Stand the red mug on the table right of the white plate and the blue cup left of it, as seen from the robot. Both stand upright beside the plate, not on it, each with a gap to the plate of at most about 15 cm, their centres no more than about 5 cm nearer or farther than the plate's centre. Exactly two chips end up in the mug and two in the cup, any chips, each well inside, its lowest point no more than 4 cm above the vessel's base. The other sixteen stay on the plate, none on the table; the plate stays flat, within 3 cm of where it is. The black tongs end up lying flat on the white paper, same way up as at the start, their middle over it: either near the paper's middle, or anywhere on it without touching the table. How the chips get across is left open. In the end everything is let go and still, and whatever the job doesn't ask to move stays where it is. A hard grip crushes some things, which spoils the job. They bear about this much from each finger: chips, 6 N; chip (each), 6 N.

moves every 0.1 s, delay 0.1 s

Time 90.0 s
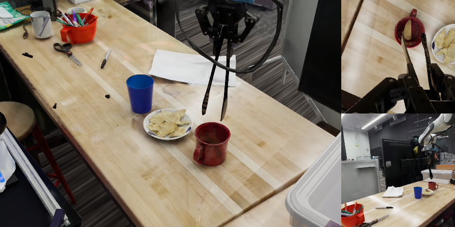C537 R523603443499600494412502548028e405523439

R448509544510503498500
R450512543510503497500
R453517541509503497500
R455521539509503498500
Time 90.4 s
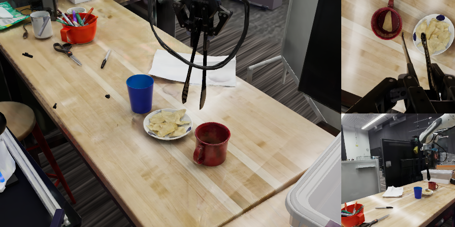C537 R511605454500600500414500550028e395520428

R458524536508503498500
R467520527506502499500
R473521521504502499500
R479521517503502500500
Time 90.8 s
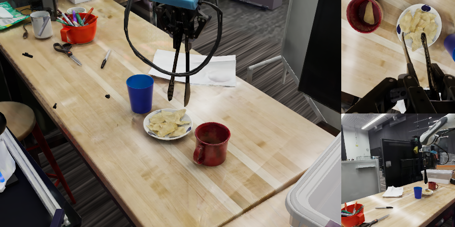C537 R502610463502600505414499551028e390519421

R483521515503502500500
R485520514502502500500
R487517513
R488513512
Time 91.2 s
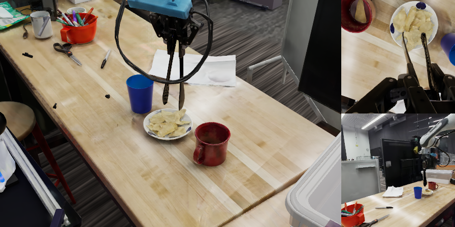C537 R499616466503600506414499551028e389519420

R489511511
R490510510
R490510509
R490511509
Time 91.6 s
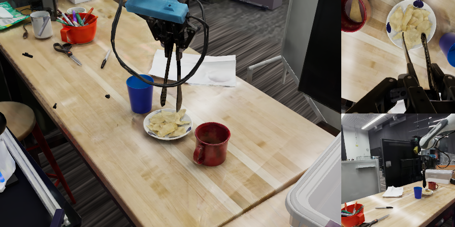C537 R497619467503600506414499551028e389519420

R491509508
R493507507
R494504506
R495503505
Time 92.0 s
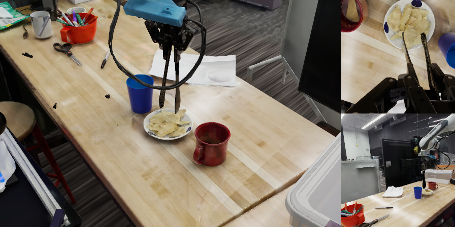C537 R496621468503600507414499551028e389519420

R495503505
R495503505
R495503504
R496502502
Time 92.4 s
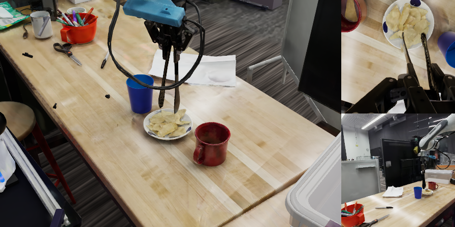C537 R496621469503600507414499552028e389519420

R497500500
R499499499
R499498498
hold
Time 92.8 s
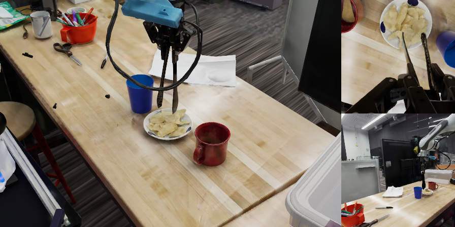C537 R495622470503600507415499553028e389519420

hold
hold
hold
hold
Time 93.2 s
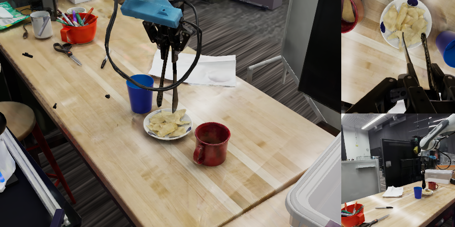C537 R495621470503600508415498552028e388520419

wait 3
R501506503499495498500
R502510506497490495500
R501515506497490495500
R500516504498492497500
R500512501499495499500
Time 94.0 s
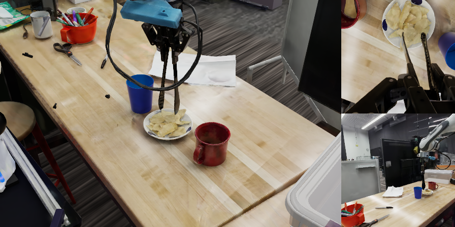C537 R495624471506600506412502548028e389520419

R503510499500496499500
R504510498500497499500
R505510498500497499500
R504511497499497500500
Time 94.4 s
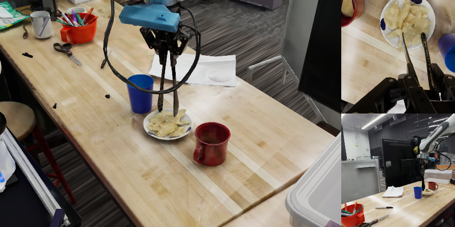C537 R494626472507600506412503547028e389520419

R504512497499497500500
R505512497
R505510498
R505508498
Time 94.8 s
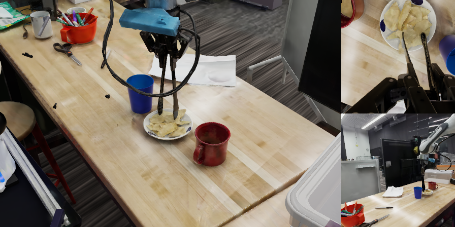C537 R494628471507600505412504547028e389519420

R504505498
R504504498
R504503499
R504503499
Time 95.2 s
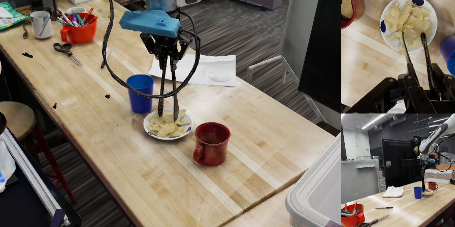C537 R494629471507600505412504546028e390519421

R504503499
R503502499
R502501500
R502501499
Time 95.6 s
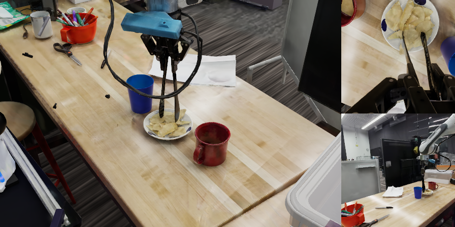C537 R495630471507600506411504544028e390519421

R502501498
R501501498
R501501499
hold
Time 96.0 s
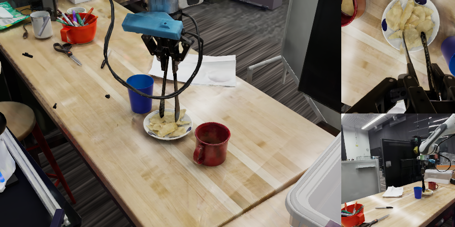C537 R495630471507600506411503545028e390519422

hold
hold
hold
hold
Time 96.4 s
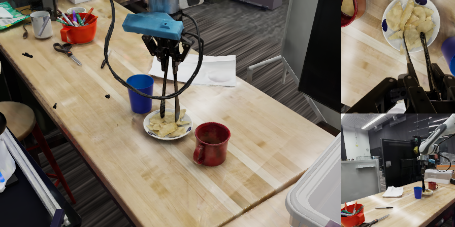C537 R495630471507600506411504545028e390519422

hold
hold
R499499500500500500495
R499499500500500500495
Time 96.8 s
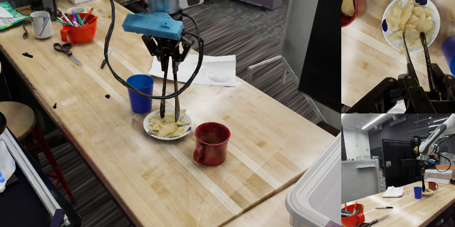C537 R495630471507600505411504545028e390519422

hold
hold
hold
hold
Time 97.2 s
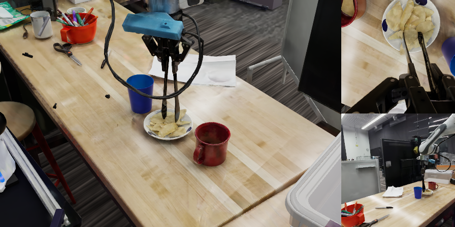C537 R495630471507600505411504545026e390519422

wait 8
R499493500
R499486500
R500475499
R501466497
R503452492501500500500
R505442488502500500500
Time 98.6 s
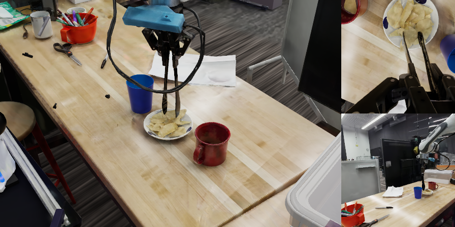C537 R496625471507600506410504544026e389519420

R513441475503499500500
R521445464503499500500
R527465457502498501500
R529485456502498501500
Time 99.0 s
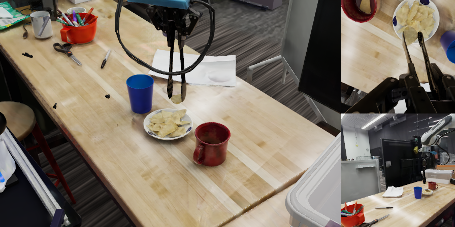C537 R500609465508599509410503544026e386520416

R529500460502497502500
R530508464501498502500
R533510465501498502500
R533509468
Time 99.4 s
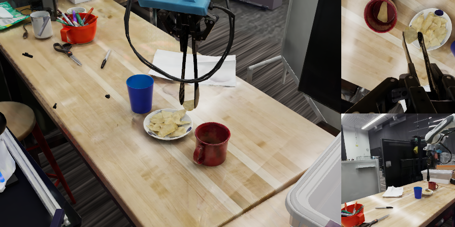C537 R507607451507599512410502543026e388520415

R528506477
R526505481
R523503485499498500500
R522503486
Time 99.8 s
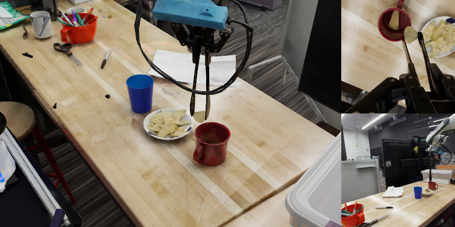C537 R514609443507599512410501543026e393520421

R520502486
R517502488500499501500
R515501490
R513501491
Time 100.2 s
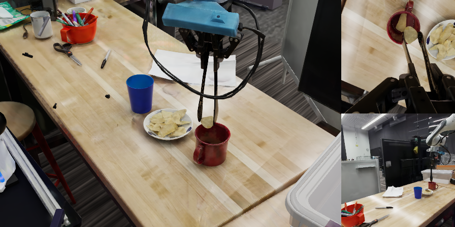C537 R518610439507599513409501542026e396520425

R512500492
R511500492
R510499492
R508499494
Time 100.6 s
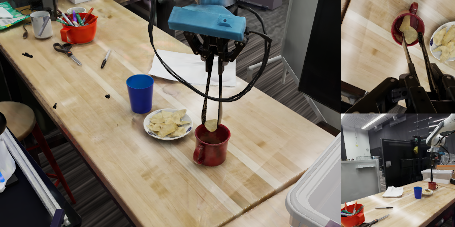C537 R520611437506599513409500542026e399521429

R506498496
R505498498
R504498499
R504498499
